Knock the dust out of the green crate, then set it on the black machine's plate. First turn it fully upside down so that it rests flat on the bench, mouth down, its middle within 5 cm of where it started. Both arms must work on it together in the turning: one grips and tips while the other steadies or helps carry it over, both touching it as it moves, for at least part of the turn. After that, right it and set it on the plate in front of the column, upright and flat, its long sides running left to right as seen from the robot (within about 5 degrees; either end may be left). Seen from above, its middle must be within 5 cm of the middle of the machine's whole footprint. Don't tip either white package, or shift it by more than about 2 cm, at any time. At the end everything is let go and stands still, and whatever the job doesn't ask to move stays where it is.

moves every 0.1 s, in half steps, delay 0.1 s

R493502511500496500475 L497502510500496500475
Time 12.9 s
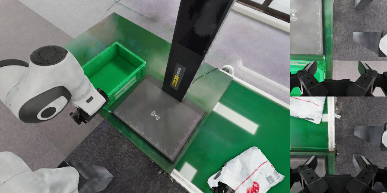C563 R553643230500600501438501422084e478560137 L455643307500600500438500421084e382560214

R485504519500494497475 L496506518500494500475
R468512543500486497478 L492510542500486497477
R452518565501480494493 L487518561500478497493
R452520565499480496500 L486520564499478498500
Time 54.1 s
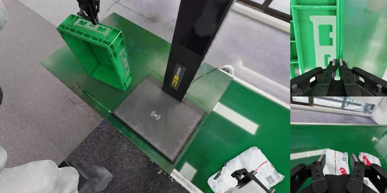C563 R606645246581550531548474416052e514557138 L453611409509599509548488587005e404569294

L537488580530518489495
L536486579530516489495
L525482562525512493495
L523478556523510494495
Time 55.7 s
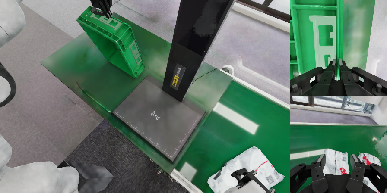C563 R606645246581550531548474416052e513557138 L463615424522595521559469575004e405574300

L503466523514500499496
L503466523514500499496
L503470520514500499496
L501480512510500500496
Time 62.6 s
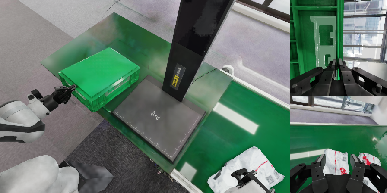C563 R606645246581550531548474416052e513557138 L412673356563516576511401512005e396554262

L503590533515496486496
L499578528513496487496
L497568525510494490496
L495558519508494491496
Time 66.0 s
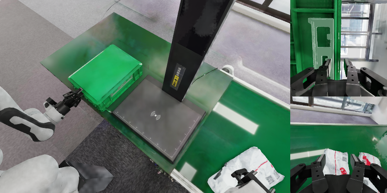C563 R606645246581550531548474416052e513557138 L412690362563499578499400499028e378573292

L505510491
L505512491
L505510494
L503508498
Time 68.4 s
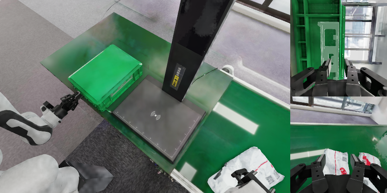C563 R606645246581550531548474416052e513557138 L408693357560503580501400502028e377573291

L502486483505506496500
L499490488505504496500
L498494491
L501498494
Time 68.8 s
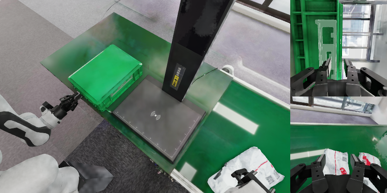C563 R606645246581550531548474416052e513557138 L408691356562500578500400500028e376573291

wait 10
L504502505498502501500
L505504509500504500500
L509504515500508500500
L510504523500512500500
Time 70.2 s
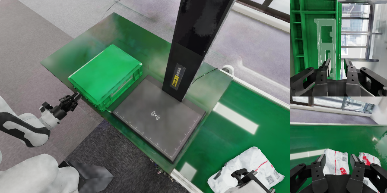C563 R606645246581550531548474416052e513557138 L409691355563499577500400499028e376573291

L507504522498510501500
L507506525497508500500
L510508525497508500500
L511510524496508498500
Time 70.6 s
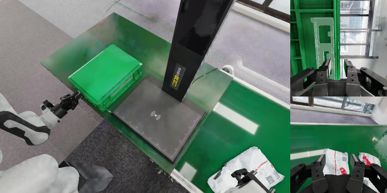C563 R606645246581550531548474416052e513557138 L410691357566499575501400498028e377573292

L512510526494506499500
L512510526494506499500
L508508524493504498500
L504508522493502498500
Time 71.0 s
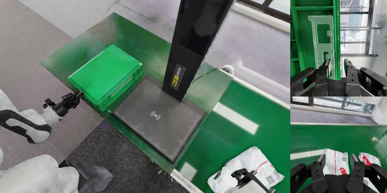C563 R606645246581550531548474416052e513557138 L412691359567498574501400497028e377574293

L502508519493500498500
L501510517492500499500
L498510517493500501500
L498508517493500501500
L498508517494500499500
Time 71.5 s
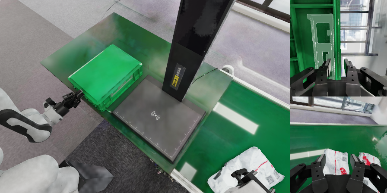C563 R606645246581550531548474416052e513557138 L413691359568498574500400497028e377574293

L498508517494500499500
L497506515
L499504511
L498504507
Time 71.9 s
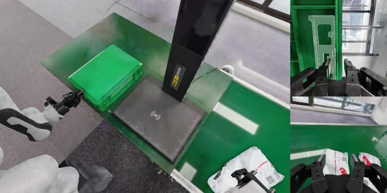C563 R606645246581550531548474416052e513557138 L413692361568500573500400499028e377574293

L498502504
hold
hold
hold
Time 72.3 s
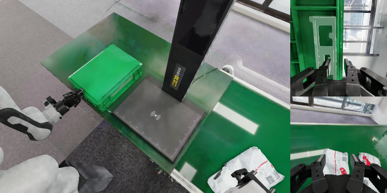C563 R606645246581550531548474416052e513557138 L412692361568500573500400500028e377574293

hold
hold
hold
hold
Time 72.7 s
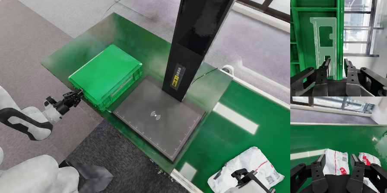C563 R606645246581550531548474416052e513557138 L412692361568500574500400500028e377574293

L502498499500500500472
L502498499500500500472
L502498499500500500474
L500498497500500500490
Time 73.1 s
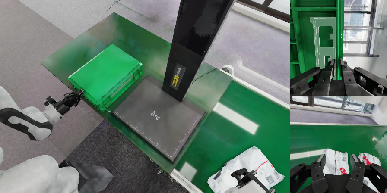C563 R606645246581550531548474416052e513557138 L412692361568500574500400500005e378574293

L500498497500500500495
L500498497500500500495
L500498497500500500495
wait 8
L502492499
L502486499497500502495
L503468500494500505495
L504450502489500509495
L506420505483500514495
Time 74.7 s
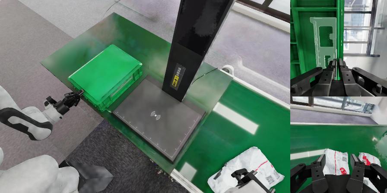C563 R606645246581550531548474416052e513557138 L412692362568502574502400501005e380571290

L510394510481500518495
L515368513474500522495
L519350515471498525495
L526338518471498528495
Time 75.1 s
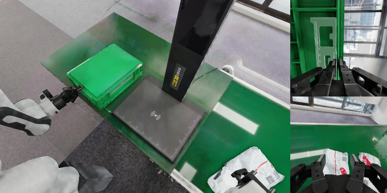C563 R606645246581550531548474416052e513557138 L414680365567518572512402513006e391560275

L529334518469498529494
L534338521469498529494
L532344525469498532494
L534350534467500533494
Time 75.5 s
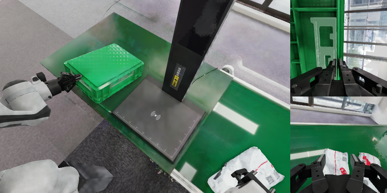C563 R606645246581550531548474416052e513557138 L421656369562542566528409532006e406552247

L537354547467500533494
L541360559466500534494
L544366570467500536494
L546372576467500536494
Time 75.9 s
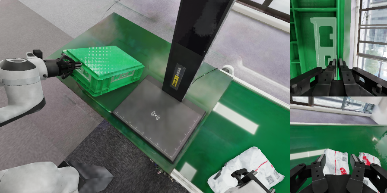C563 R606645246581550531548474416052e513557138 L427639374555562557541421546006e411552236

L544376580468500537494
L540380580467504539494
L537384583467508539495
L530394583468514537495
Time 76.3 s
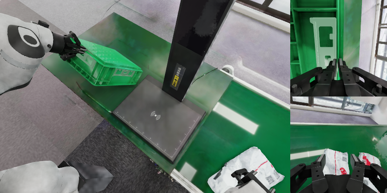C563 R606645246581550531548474416052e513557138 L438621381540582540557443560005e413552240

L524400586470518536495
L515414577474524535496
L509418574477528533496
L504422568481534530496
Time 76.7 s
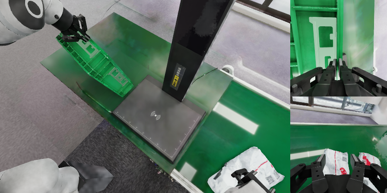C563 R606645246581550531548474416052e513557138 L444613386528594521573465558004e411552253

L502420564485534529496
L497426558488536527496
L495432552491538525496
L493444543494544522496
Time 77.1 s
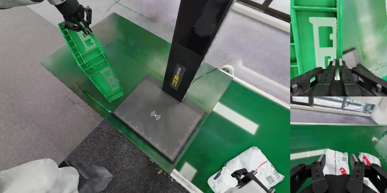C563 R606645246581550531548474416052e513557138 L446608389518598507587480545004e408555267

L490454539498548520496
L486464534501552517496
L483470531504552515496
L480478526504552515496
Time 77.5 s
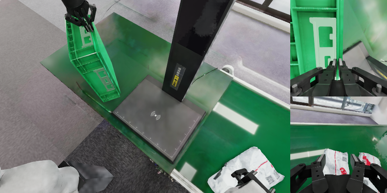C563 R606645246581550531548474416052e513557138 L449608389513599500597487522004e407557274

L477486523505552516496
L477500523505544516496
L477510523507538515496
L476504524507526512496
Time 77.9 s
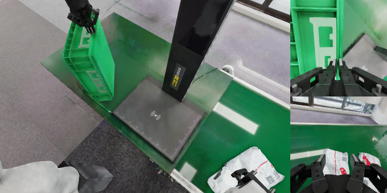C563 R606645246581550531548474416052e513557138 L449611389509600497600491502004e407559277

L474506522507516509496
L473506524509510508496
L471504525510506510496
L470502526510506510496
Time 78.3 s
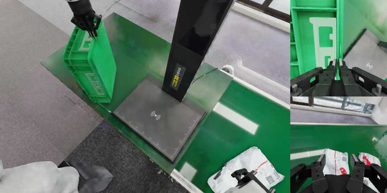C563 R606645246581550531548474416052e513557138 L450617389508600495600492496004e407559278

L470498526512504509496
L470494526512504509496
L470492526512502509496
L468494525511502507496
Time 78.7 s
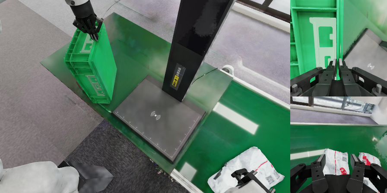C563 R606645246581550531548474416052e513557138 L450618389508600495600492495004e407559278

L468496525511502507496
L468500525511502507496
L467500523511502507496
L467498523509502508496
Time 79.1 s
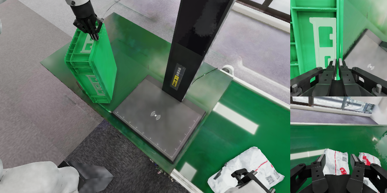C563 R606645246581550531548474416052e513557138 L450619389508600496600492495004e407559278

L464498523509502508496
L464498523509502508496
L464498523509502508496
L464498523509502508496
L466496521508502507496
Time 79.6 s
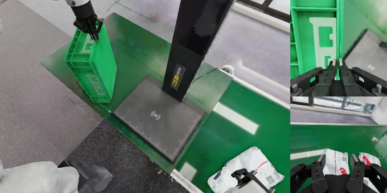C563 R606645246581550531548474416052e513557138 L449619391506600498600494494004e407559278

L473494514506500505496
L481492508
L488492504
L491492502
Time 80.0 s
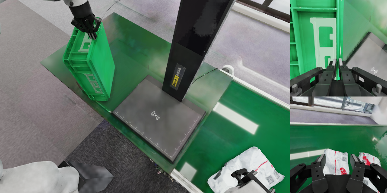C563 R606645246581550531548474416052e513557138 L446619392505600499600495494004e407559278

L494492499
L500490497
L503490498
L503490498
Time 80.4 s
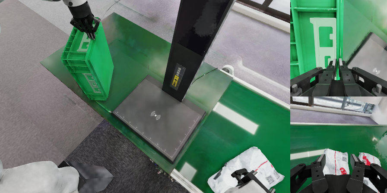C563 R606645246581550531548474416052e513557138 L445619392504600500600496494004e407559278

L505490496
L505492496
L505494496
L505498496
L503500498
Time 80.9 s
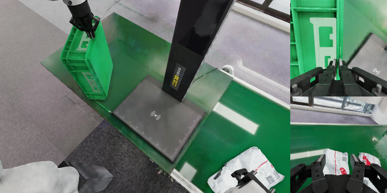C563 R606645246581550531548474416052e513557138 L445618392504600501600497494004e407559277

L504502499
L504502499
L504502499
L504500499
L504500499
L504500499
L504500499
L504500499
L504500499499500498540
L504500499499500498540
L504500499499500498540
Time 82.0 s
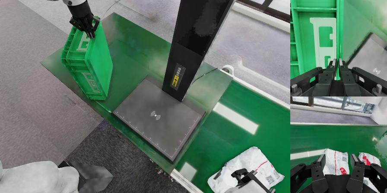C563 R606645246581550531548474416052e513557138 L446617393504600502600496493024e407559277

L503508498496500498532
L502518496494500499520
L500520497494500499508
L501520502
